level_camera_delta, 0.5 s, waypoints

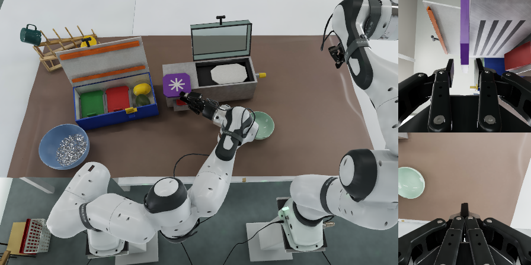R 489 788 658, 1 100 0, 99 -1 11, 0. L -68 1023 679, -87 -2 50, -2 100 1, 32. Camera 1163, 0 90 44, 100 0 0

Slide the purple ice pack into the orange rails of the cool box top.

R500500500 L488501505499500499497
